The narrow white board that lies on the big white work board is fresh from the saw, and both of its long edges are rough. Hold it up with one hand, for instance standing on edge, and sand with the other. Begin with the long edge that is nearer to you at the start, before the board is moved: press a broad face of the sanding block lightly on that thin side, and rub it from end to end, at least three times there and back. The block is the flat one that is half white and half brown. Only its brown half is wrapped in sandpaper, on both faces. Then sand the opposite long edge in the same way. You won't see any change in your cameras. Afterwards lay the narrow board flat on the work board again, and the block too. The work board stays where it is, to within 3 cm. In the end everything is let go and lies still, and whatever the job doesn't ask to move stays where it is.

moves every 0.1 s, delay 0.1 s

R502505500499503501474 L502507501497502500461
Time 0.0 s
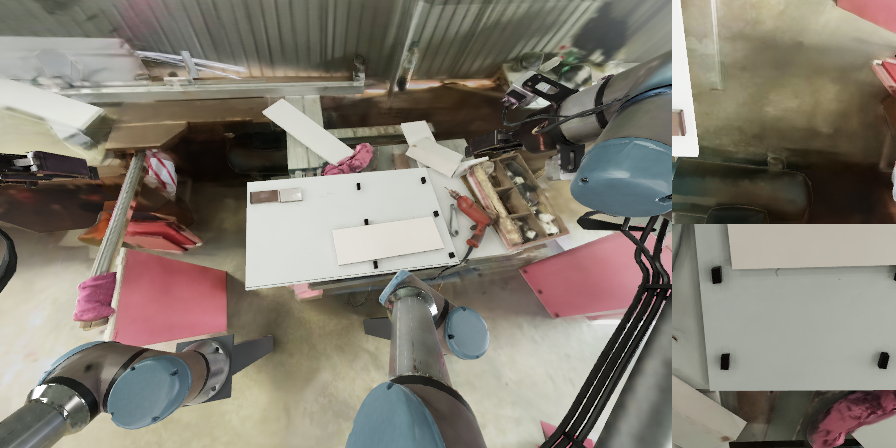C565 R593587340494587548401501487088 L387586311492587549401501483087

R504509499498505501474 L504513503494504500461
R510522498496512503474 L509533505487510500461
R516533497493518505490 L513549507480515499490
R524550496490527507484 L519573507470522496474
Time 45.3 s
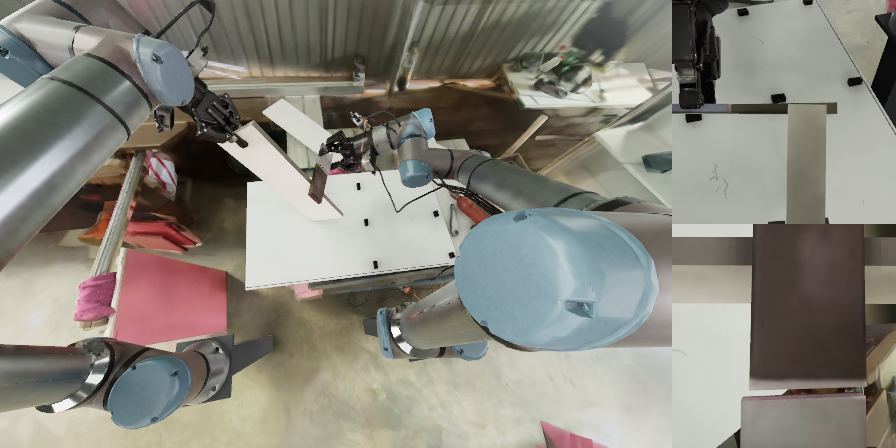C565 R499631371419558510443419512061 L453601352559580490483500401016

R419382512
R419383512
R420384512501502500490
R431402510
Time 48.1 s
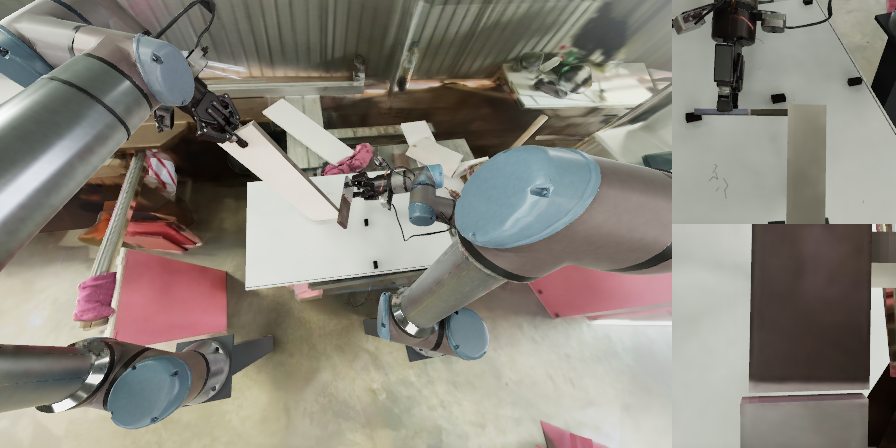C565 R526669366421558520443419512061 L453601352559580490483500401016

R500501499
hold
R503499498 L500498500
R506496498 L500496500501501500490
R510493497500500498490 L500494500505508499490
R514489496 L500493500511515498490
R513490497500500497490 L501493500522531496490
R511492497 L501494500532545494490
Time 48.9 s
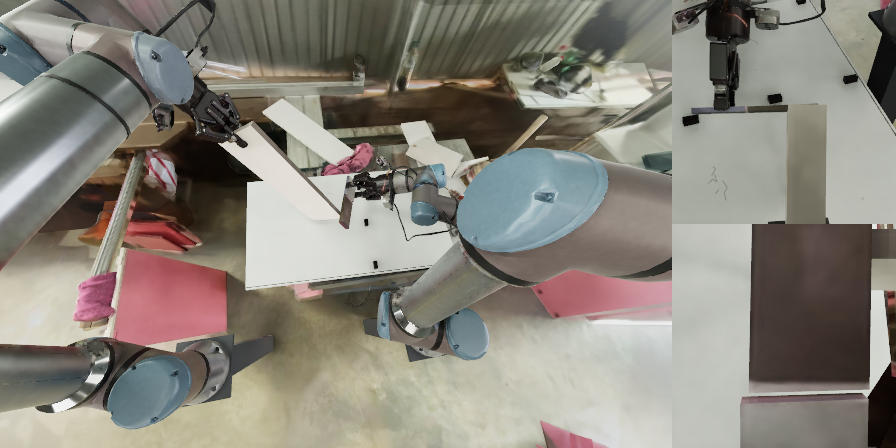C565 R527668365421559520443419512061 L453601352559580489478503403016

R507495498 L501495500542559493490
R504496499 L500496500548569492490
R503498500 L500497500553575491490
R502498500 L500498500555579491490
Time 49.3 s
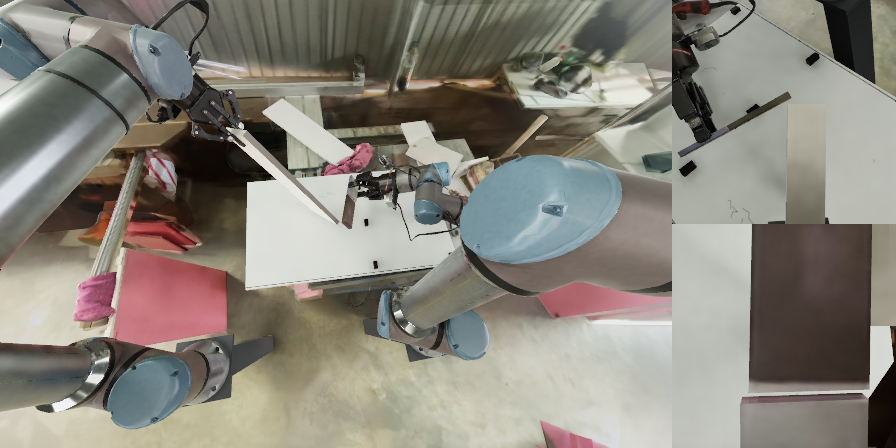C565 R529667364422560520441420512061 L453600352558580488441532426016

L500498500558582490490
L500498501560585490490
L500498501562589489490
L500498501564592489490
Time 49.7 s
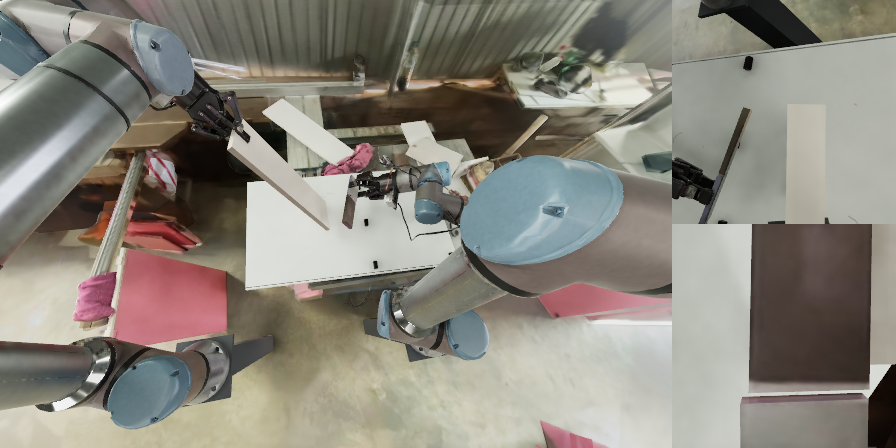C565 R530667364422560520441420512061 L453600352557581487418555486016

L499498501566595489490
L497498501568597489490
R498500501 L495498502568597489490
R495501501 L493497502568596489490
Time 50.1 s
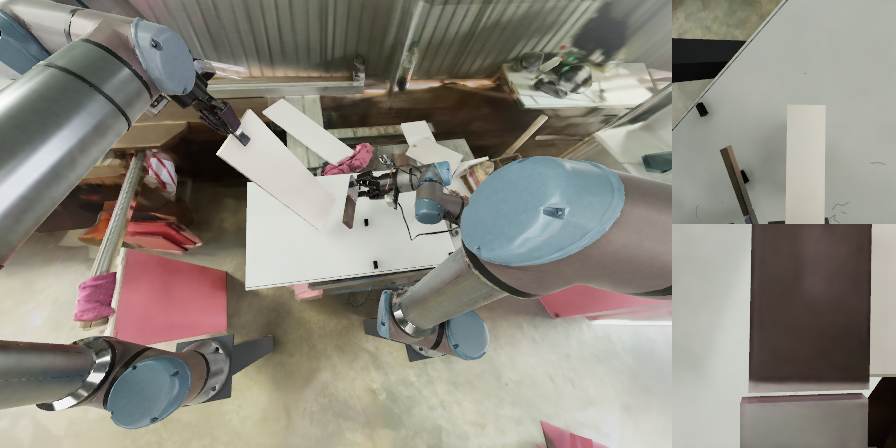C565 R530666365423560520441420512061 L452600352555582487434553554016

R489503504501500502490 L491497502561588491490
R483504506501500503490 L490496502555580494490
R478506508501500504490 L488497502544564500490
R475506509501499505490 L487497502533549505490
